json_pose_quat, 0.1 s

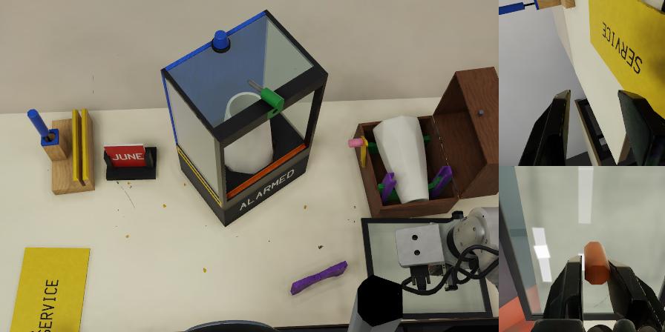R 220 -287 63, 4 10 -99, 100 -2 4, 16. L 131 271 57, 92 27 -27, -31 11 -94, 34. Camera -9 2 875, 44 -4 -90, -5 -100 1
{"right": {"position": [0.220, -0.287, 0.063], "rotation": [0.021, -0.713, -0.699, -0.050], "gripper": 0.016}, "left": {"position": [0.131, 0.271, 0.057], "rotation": [0.514, -0.589, 0.538, -0.316], "gripper": 0.034}}

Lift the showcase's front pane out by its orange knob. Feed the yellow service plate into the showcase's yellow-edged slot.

{"right": {"position": [0.215, -0.311, 0.038], "rotation": [0.002, -0.720, -0.694, -0.003], "gripper": 0.000}, "left": {"position": [0.094, 0.266, 0.057], "rotation": [0.545, -0.573, 0.506, -0.344], "gripper": 0.035}}
